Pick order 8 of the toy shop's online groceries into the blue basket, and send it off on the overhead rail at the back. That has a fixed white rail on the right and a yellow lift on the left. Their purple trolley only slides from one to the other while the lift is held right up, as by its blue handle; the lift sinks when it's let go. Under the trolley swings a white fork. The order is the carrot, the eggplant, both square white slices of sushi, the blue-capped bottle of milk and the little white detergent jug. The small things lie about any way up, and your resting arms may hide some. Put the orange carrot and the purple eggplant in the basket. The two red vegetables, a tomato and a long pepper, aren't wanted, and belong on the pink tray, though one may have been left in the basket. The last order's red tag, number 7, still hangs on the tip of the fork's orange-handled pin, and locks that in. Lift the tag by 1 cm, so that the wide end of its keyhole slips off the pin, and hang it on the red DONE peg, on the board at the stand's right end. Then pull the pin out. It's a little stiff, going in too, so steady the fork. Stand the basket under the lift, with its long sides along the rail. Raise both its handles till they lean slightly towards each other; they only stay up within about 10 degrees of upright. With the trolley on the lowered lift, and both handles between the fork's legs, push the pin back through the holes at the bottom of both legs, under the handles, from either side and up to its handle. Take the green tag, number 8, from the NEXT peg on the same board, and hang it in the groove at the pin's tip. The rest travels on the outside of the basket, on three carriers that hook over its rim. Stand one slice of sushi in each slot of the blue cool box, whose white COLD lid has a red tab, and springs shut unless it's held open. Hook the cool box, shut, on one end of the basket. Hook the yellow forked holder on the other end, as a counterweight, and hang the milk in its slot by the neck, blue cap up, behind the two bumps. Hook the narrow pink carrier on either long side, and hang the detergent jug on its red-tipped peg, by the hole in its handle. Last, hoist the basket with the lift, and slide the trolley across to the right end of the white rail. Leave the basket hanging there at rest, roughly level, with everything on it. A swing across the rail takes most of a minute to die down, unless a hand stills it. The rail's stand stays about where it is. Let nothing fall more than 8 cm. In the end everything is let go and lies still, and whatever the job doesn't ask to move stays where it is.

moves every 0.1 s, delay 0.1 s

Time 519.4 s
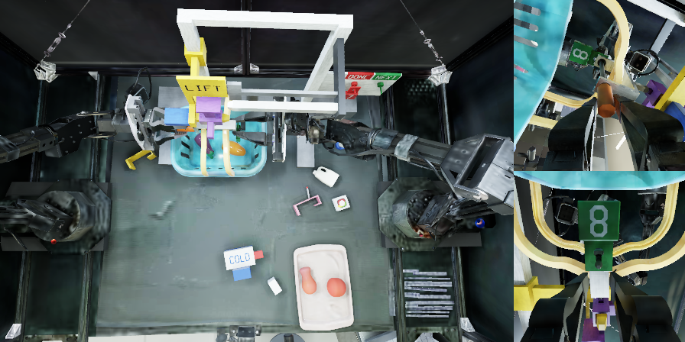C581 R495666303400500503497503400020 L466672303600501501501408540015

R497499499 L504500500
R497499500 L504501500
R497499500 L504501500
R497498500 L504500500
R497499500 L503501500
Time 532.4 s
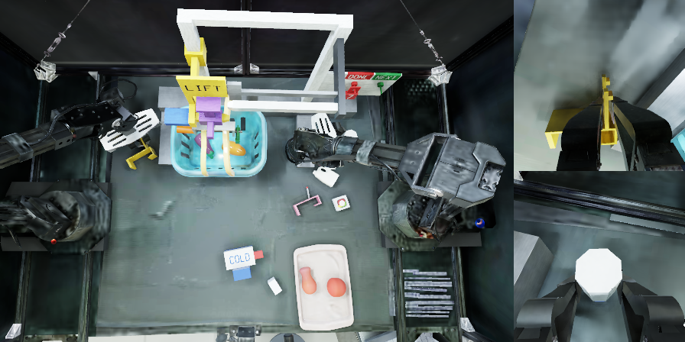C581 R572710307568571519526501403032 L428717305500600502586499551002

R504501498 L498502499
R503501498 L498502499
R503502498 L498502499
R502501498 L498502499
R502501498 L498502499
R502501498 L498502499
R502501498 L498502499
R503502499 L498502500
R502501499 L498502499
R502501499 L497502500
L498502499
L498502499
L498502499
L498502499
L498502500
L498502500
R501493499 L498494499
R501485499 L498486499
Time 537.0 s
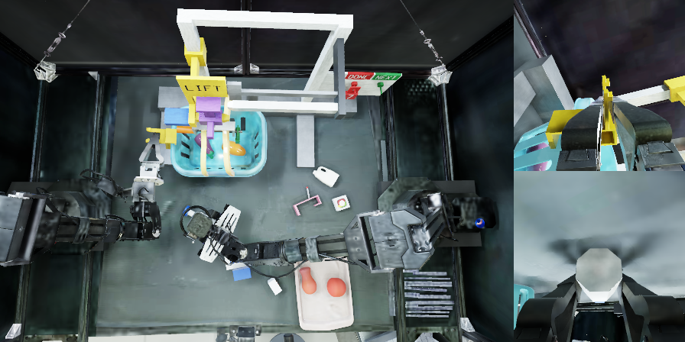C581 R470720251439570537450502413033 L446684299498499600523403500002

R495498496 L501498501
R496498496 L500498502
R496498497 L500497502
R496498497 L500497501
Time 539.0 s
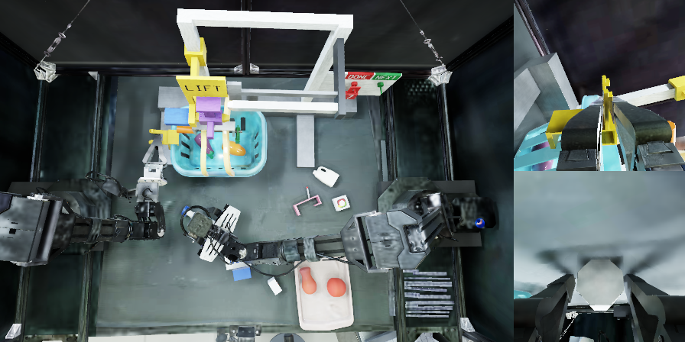C581 R470722251440571537450503413049 L446688299497498600520402499003

R495492497 L497507500500500494497
R495492497 L496508500500500494497
R495491497 L496508500500500494497
R495491496 L496505500500500497497
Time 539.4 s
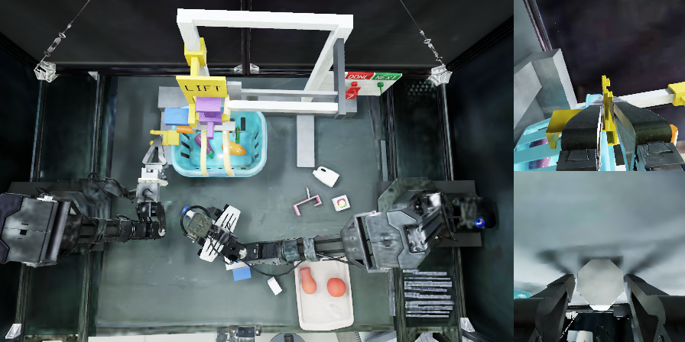C581 R470722251440571537450503413049 L446690299497498600511401499003

R495491498 L497503500
R495490497 L497501500
R495491497 L497500501
R495492497 L497500501
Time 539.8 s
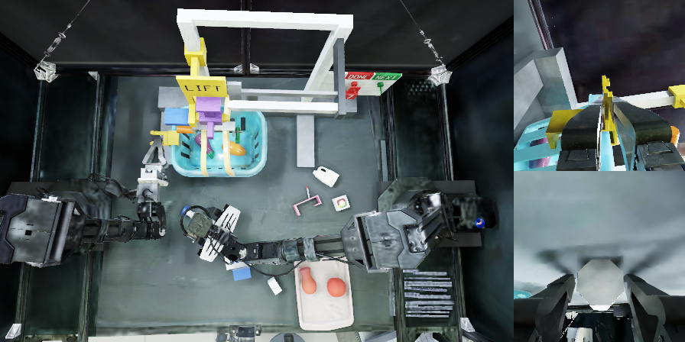C581 R470722251439571537450503413049 L445691299497498600510401499003

R495492497 L497500500
R495491497 L498500500
R495492498 L497500500
R495492497 L497500500
R495492497 L497500500
R495492496 L497500500
R495492496 L497500501
R495492497 L497500500
R495491497 L497500500
R495492497 L497500500
R495491497 L497500500
R495492497 L497500500
R496492497 L497500500
R497493497 L497500500
R498494497 L497500501
R498494497 L498500501
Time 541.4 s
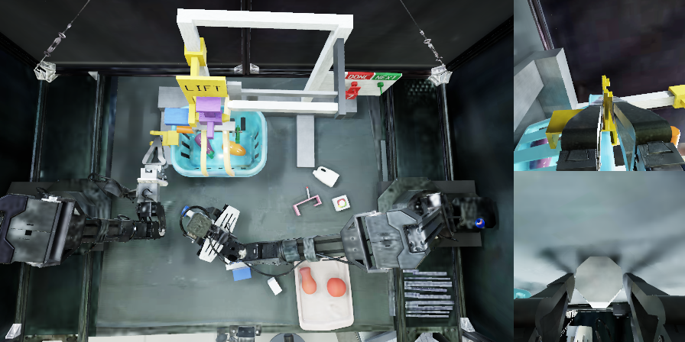C581 R470722251439570537450502413049 L445691299497498600510401499003

R497494497
R497494497 L499500500500500500515
R498494498 L498500500500500500515
R498494498 L499500500500500500512
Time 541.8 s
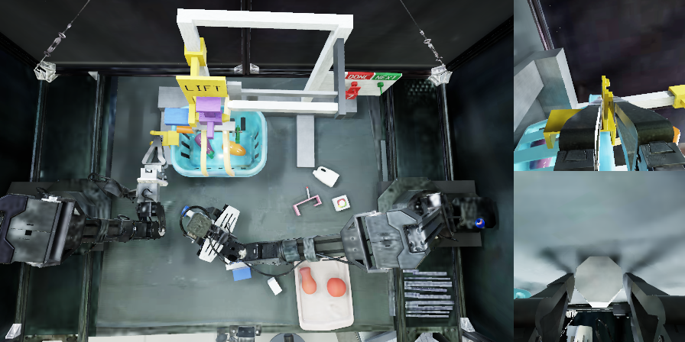C581 R470722251439570537450502413049 L445691299497498600510401499015

R498494498
R497494497
R497494497
R497494498
R498495497
R498494497
R498496498
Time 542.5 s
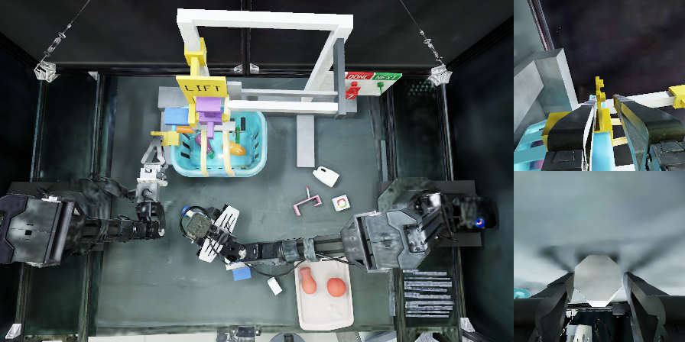C581 R470721251439570537451502413049 L445691299497498600510401499016

R498495498
R498495498
R499496498
R499496499
R499496499
R499496499
R499496499
R499497500
R499497500
R499497500
R499496500
R499497500
R499497500
R499496500
R499497500
R504491497 L500501494
R509486494 L500503488
R520478490499501500500 L500502477
R530476486498502499500 L501501469
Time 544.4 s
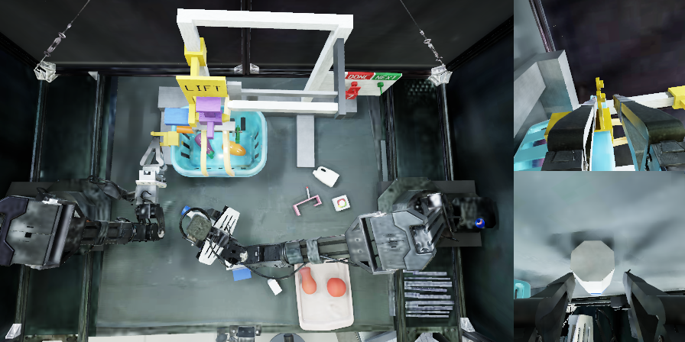C581 R471716249437569536450501413049 L444691296496498600511401499016

R539478493491512499500 L502498470493503492500
R546483501486521499500 L504497474486505485500
R548490510482527499493 L504496485480506478500
R548495512481529499493 L503496494478506476500
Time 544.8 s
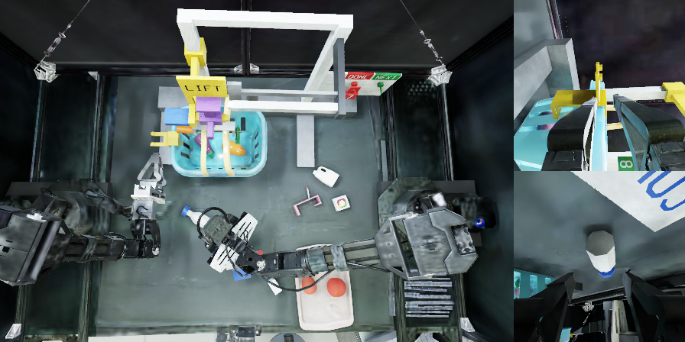C581 R484707247444574538434488426047 L445690287502511599495401511016

R547499512481529499491 L502498499477506475500
R548502514481530498494 L503498499477506475500
R548503515481530498500 L503498499477506475500
R548506516481530498500 L503499499477505475500
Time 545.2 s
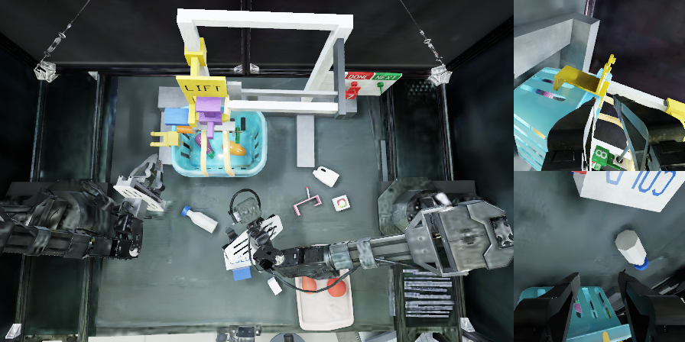C581 R499704249456582536413472459038 L445689286516534593467413538016

R548506516481530498500 L503499498476504475500
R548507515481529498500 L503499498476503475500
R548508515481529498500 L504500497476503475500
R548510514481530498500 L504501497476502476500
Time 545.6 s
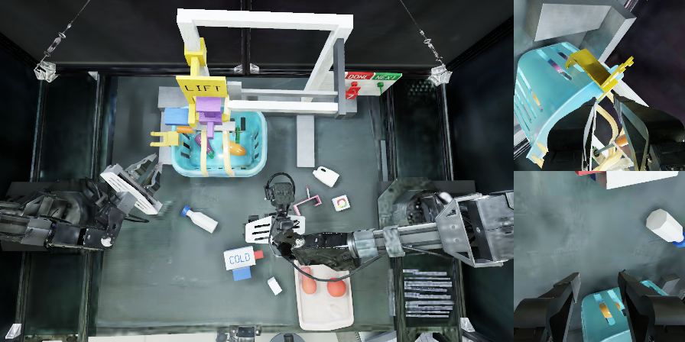C581 R513702253466590529406465499038 L446689286533551579446442560016

R548511514480530498500 L505501496476501476539
R548511513480529498500 L505501495476500476539
R548513512480530497500 L505502494475500477525
R548514512480530497500 L504503494474499478506
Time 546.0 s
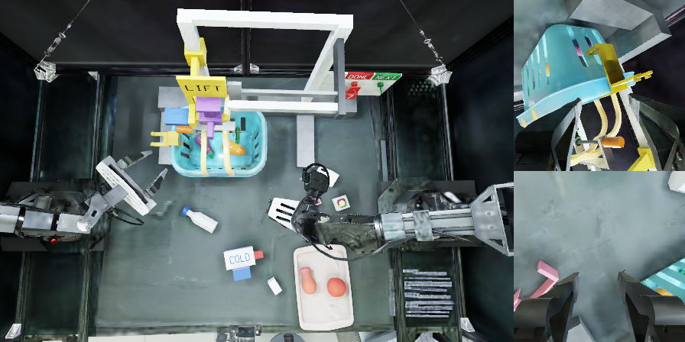C581 R525702256473594519412468535038 L446689284548559565434475571051

R548516512480530497500 L505503494473498479500
R548517511480530497500 L504505493473498480500
R548519510480530497500 L504506491472497481500
R548521509479530497500 L504507491471496483500
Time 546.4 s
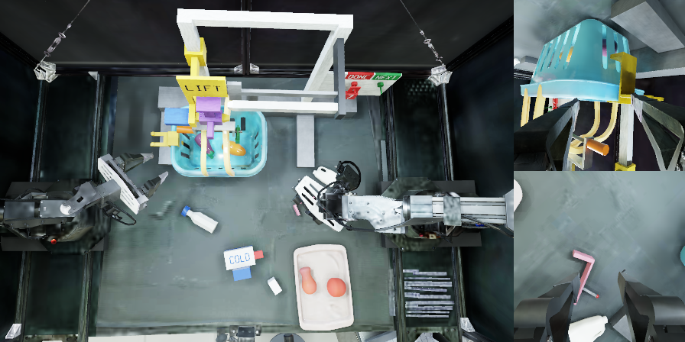C581 R541703260476597503434482573038 L447691282564562545431521569054

R544523508481527497500 L504509490469496485500
R540522507483524497500 L504510489468495487500
R527518503490515497500 L504511489466494489500
R517514501494507496500 L505512488465494491500
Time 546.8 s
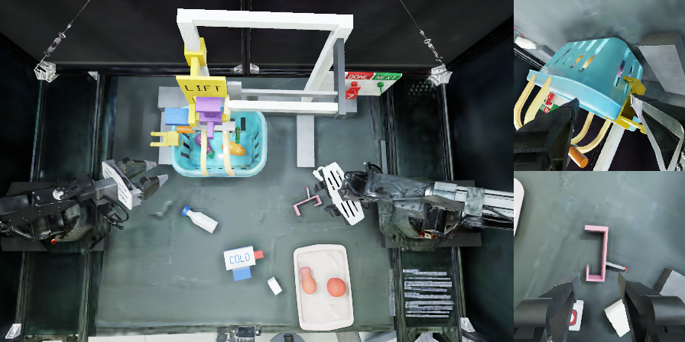C581 R552707264473596492458496591038 L447694278573562527434556550054

R510513497497502496500 L503514488465494494500
R509512498498501496500 L502515488466495496500
R509512498498501495500 L502516487465494497500
R509512499498501495500 L502515488464493497500
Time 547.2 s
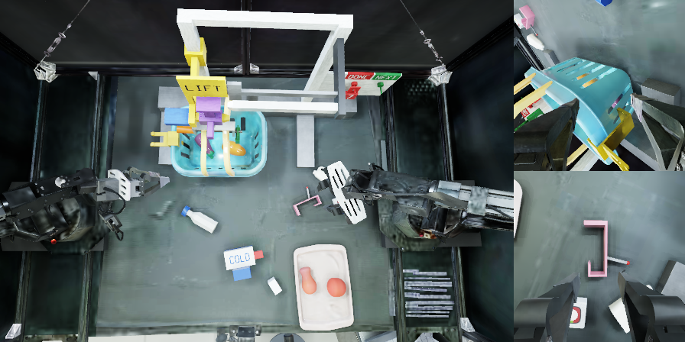C581 R552707264473596491459497591038 L447699274577564508436574519054

R509512499498501495500 L503514489463493498500
R508512499498501495500 L503513490463492499500
R508512498498500496500 L503512490463492500500
R508512498498500496500 L504510492464493500500
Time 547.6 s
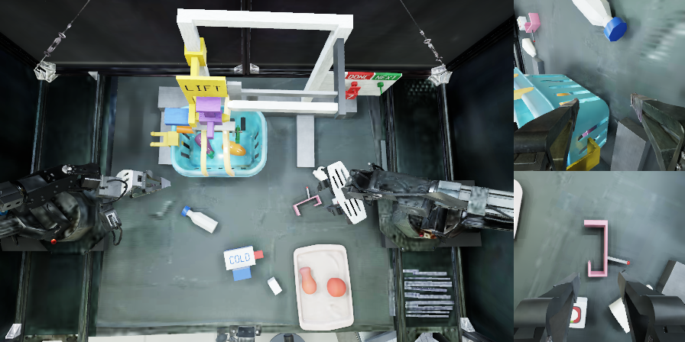C581 R552707263473596491459497591038 L447705269577562487436575480054

R509512498498501495500 L505509493465493499500
R509512499498501495500 L505509494465492499500
R509512499498500495500 L505509495465492500500
R509512499498501495500 L505509495464492501500
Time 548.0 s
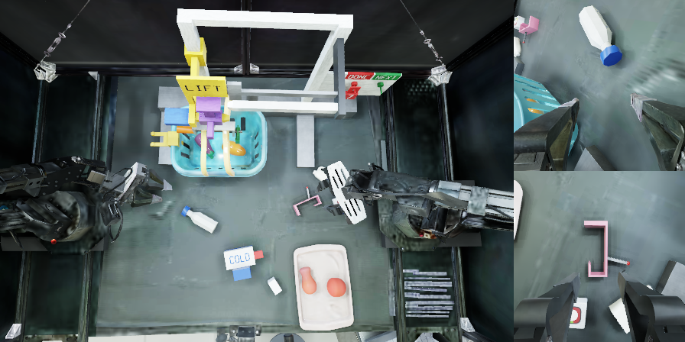C581 R552707263473596491459497591038 L447709265578554469439559447054

R509512499498501495500 L505509495464492501500
R508512499499501495500 L504509495465492501500
R508512499499500495500 L503510495465493500500
R508512499498500496500 L503510494465493500500
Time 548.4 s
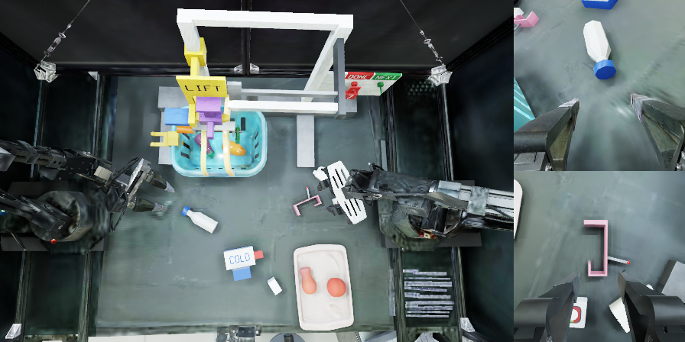C581 R552707264473596492459497591038 L447713262581540456444530423054

R508512498498500496500 L503509496468493500500
R508512499498501496500 L503507495472494501500
R508512499498501495500 L502504499483496500500
R509512499498501495500 L502500501492498499500
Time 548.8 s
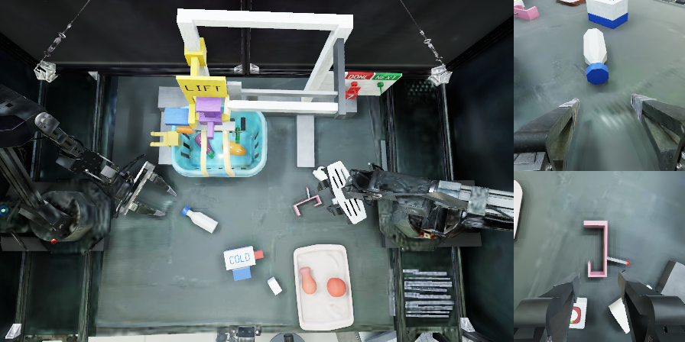C581 R552707264473596491459496591038 L448717260583527451449503414054

R509512498498501495500 L502498502496499499500
R509513499498501495500 L502498503
R509512498498500495500 L502498503
R509512498498501495500 L502498503
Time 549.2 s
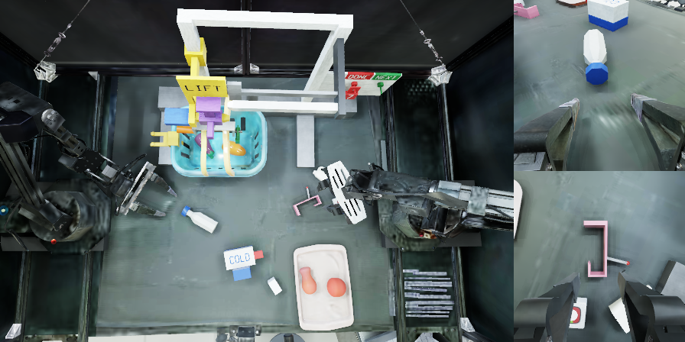C581 R552707264473596491459497591038 L448717260583526451449501414054

R509512498498501495500 L502498502
R509512499498501495500 L501498502
R508512499498501496500 L501498502
R508512499498501495500 L502498503
R508512499498501495500 L502498502
R509512498498500495500 L501498502
R509512499498500495500 L502498503
R510522499498501494500 L513499497499498498500
R511531499498501492500 L523501493498497498500
R511529499498501492500 L521500492
R511529498497500493500 L519501491
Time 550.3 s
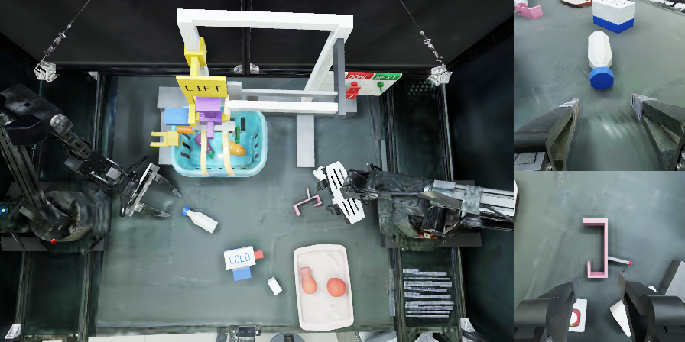C581 R552710264475596491460498591038 L452717259584525452450500413054

R510530497497501493500 L518502495
R510529498498501493500 L518502493
R509527498498501494500 L515501494
R510525496498500494500 L512501496
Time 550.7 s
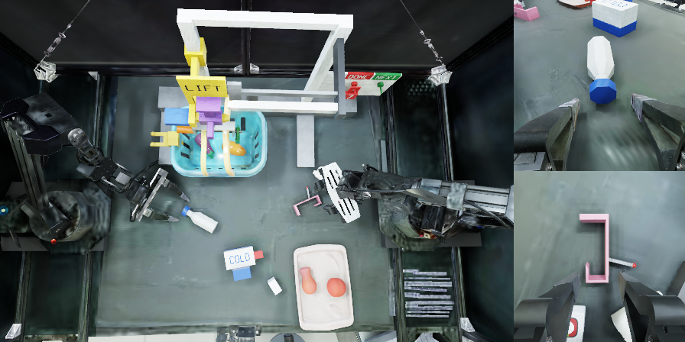C581 R552716264477597491460499592038 L458719256584525452450500413054

R510523496498500495500 L510500497
R510522495498500495500 L509500498
R511519495498500495500 L507499499
R510519495498500495500 L505499500
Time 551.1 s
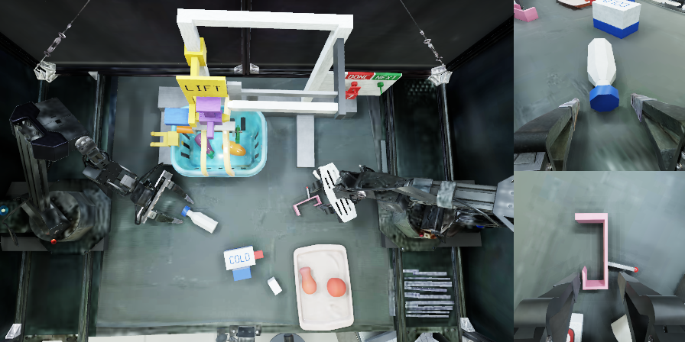C581 R551719264476597491461499592038 L460719255584525452451501413054

R510520495498499494500 L504498500
R511520494498499494500 L503498500
R511517495498500495500 L503498500
R511514495498500495500 L503498500
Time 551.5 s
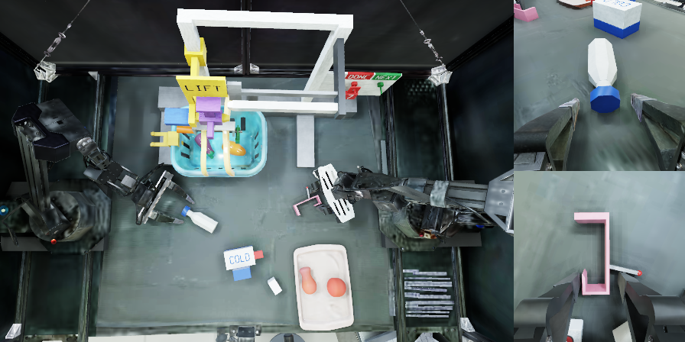C581 R551721264477597491460499592038 L460719255584525453451501413054

R512513496498499495500 L503498501
R512512495498499495500 L502498500
R512513496498500495500 L502497500
R512513496498500495500 L503498500
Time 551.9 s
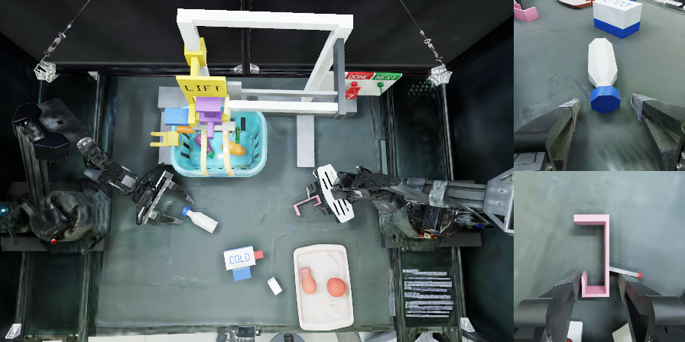C581 R551721264476597491460499592038 L460719255584525453451501413054

R513513496498500494500 L503498500
R513512496498500494500 L502498500
R513513496498500494500 L503497500
R512512496498500495500 L503498501
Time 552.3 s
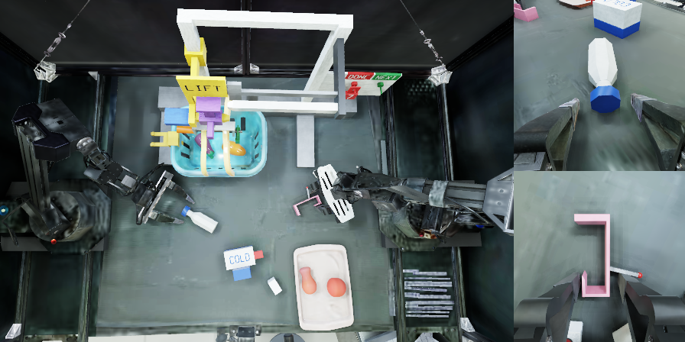C581 R551721264477597490460499592038 L460719255584525453451501413054

R512512496498500495500 L502498500
R511512496498500495500 L502498500
R513512496498500495500 L503498500
R512512496499500495500 L502498500
R512512497499500495462 L502498500499499498460
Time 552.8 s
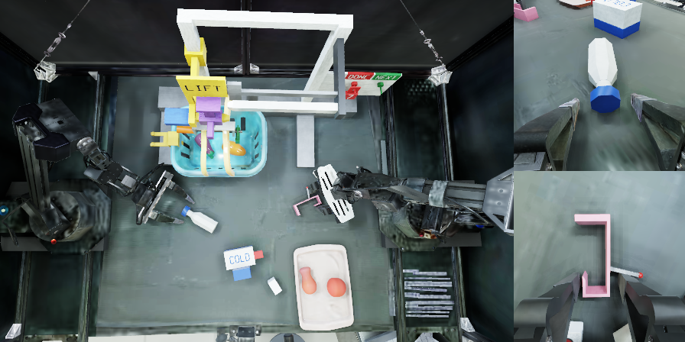C581 R551721264477597490460500592038 L460719255584525453451501413054

R512512496498500495462 L503498501499499498460
R512512496498500495475 L502498501499500498460
R512512497498500495476 L502497500499500498472
R513512497498500495476 L502498500499500499472
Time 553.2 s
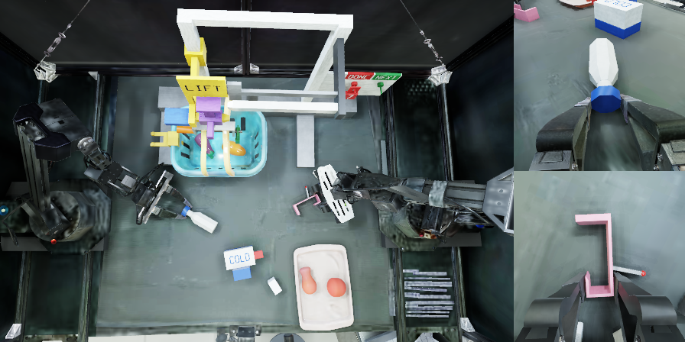C581 R551721264477597490460499592025 L460719255585525453451501413028

R513512497498500495490 L502498500499500499472
R512512497498500495490 L502498500
R513512497498501494490 L502497500
R513512497498501494490 L502498500
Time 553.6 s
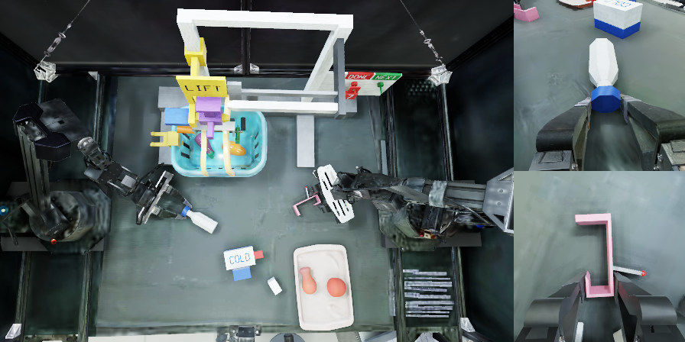C581 R551721263477597490459499591025 L460719255585525453451501413027

R512512497498500495490 L502498501
R512512497499500495490 L502498500
R512512497499500495490 L502497500
R512512497498500495490 L503497501
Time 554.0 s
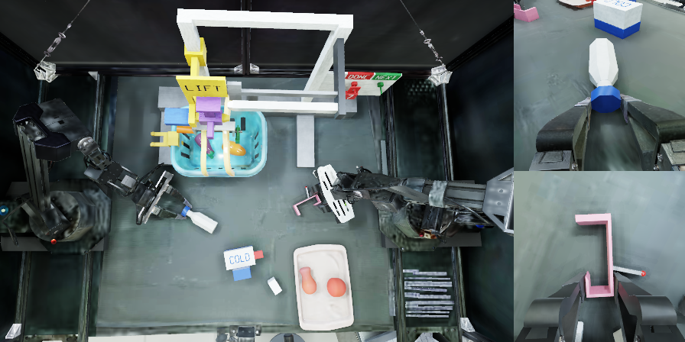C581 R551722263477597491459499591025 L460719255585525453451501413027

R512512497498501495490 L502498500
R512512497498501495490 L502497500
R513512497498501495490 L502497500
R512512497498500495490 L502497500
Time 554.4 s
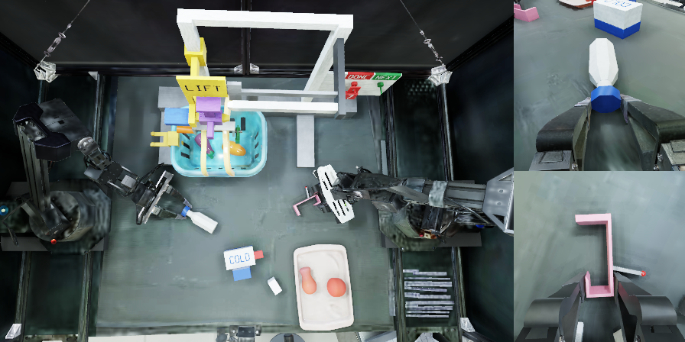C581 R551722263477597490460499591025 L460719255585525453451501413027

R513512497498500494490 L502498500
R512512497498500495490 L502498500
R512512497499501495490 L503497501
R512512497499500495490 L502498500
R512504497498500495490 L502489500
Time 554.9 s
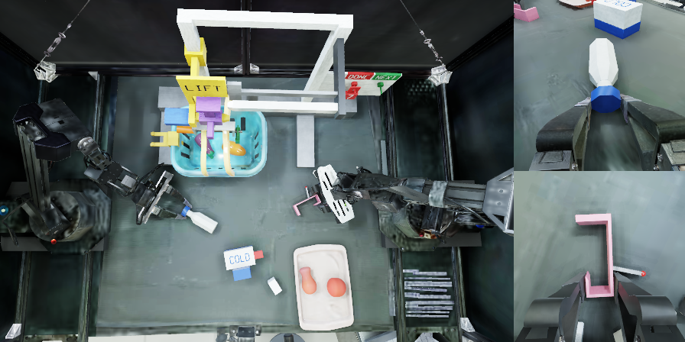C581 R551722263477597491460499592025 L460719255585525453451501413027

R513497497498500495490 L502482500
R505483497502497495490 L501466496502503497490
R497473498506495496490 L500455490504505495490
R486474497511489497490 L498459483508510492490
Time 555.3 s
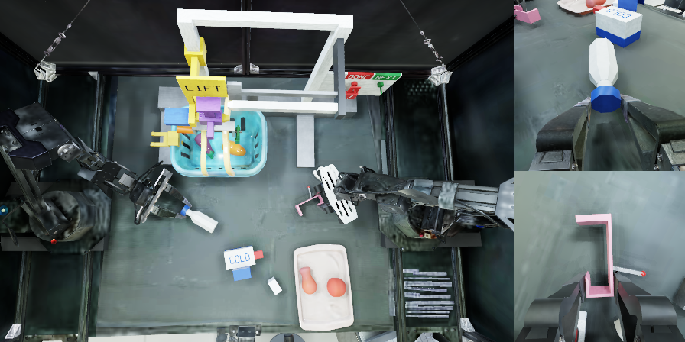C581 R551716263478597492459498591025 L461713256584526453450503413027

R481481496514485497490 L497469478511514491490
R482489496513486497490 L497479480510513492490
R485493497510489497490 L498484483508510493490
R494500499506493497490 L499490489504506495490
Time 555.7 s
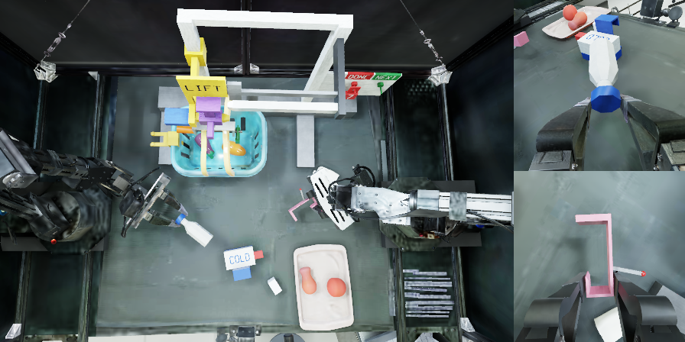C581 R544706262478597505445484582025 L460703249579526444439519423027

R499505500503497497490 L500493495502503497490
R502509500500499496490 L500495498
R503509500500500496490 L501496499
R503509500500500497490 L501496499
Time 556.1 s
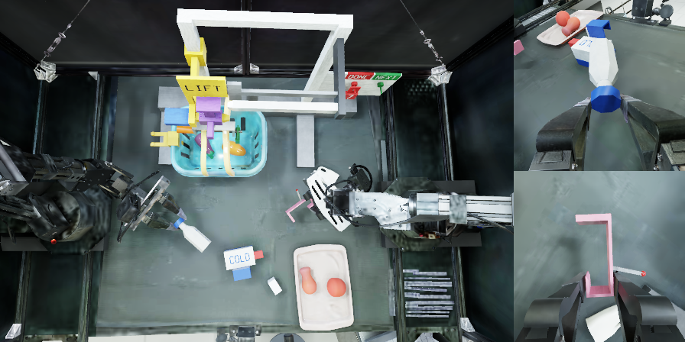C581 R543705262477597507443481580025 L459702248577526443437522425027

R503510500499500497490 L501496499
R503510499499500496490 L502496499
R504511499499500496490 L501496499
R504510500500500496490 L501496499
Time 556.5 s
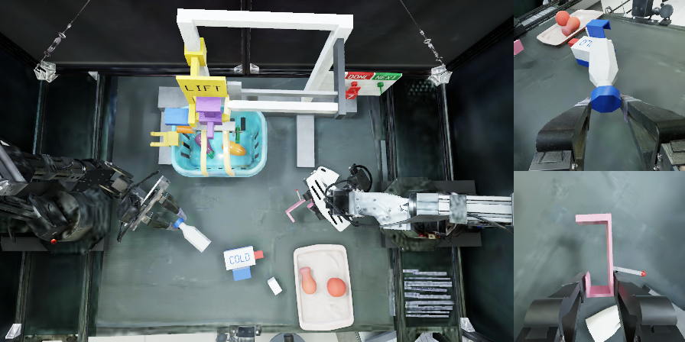C581 R543705262477597507443481580025 L459702248577526442437522426027

R504510500500499496490 L501497499
R504511499499499496490 L501497499
R504510499499500496490 L501496499
R504510499499500496490 L501497499
R504511500500500496490 L501496499
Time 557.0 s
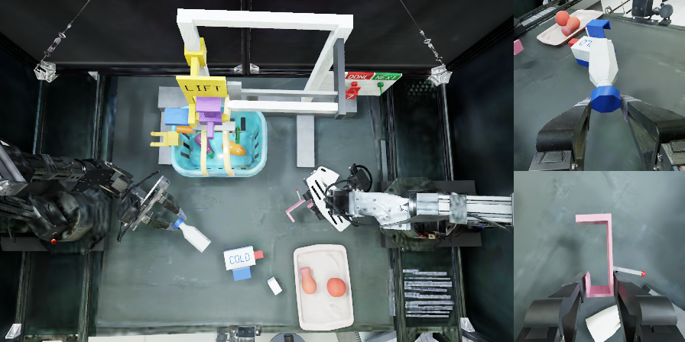C581 R543705262477597507443481580025 L459702248577526442437522426027

R499508499503497496490 L500494497501503497490
R493505498506494497490 L499492495504505496490
R485501496510489497490 L497489491509509493490
R479498496513486497490 L496486489512513491490
R471496495519482496490 L493485489517518490490
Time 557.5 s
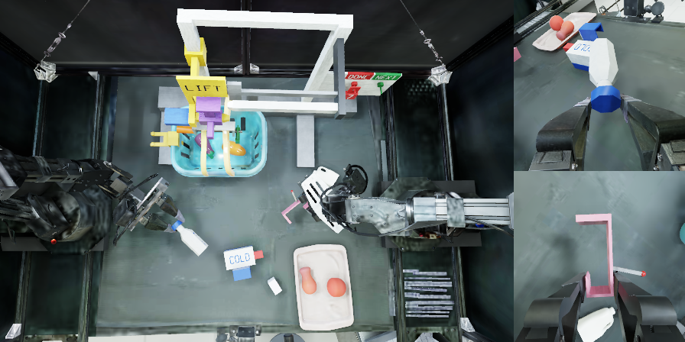C581 R538703261475596513438474574025 L458700246574528439433530432027

R465494496523479496490 L492485491521520488490
R461495495525476497490 L492487496524522487490
R460495496526476497490 L492488500525522488490
R459497497527477498490 L491490506525522489490
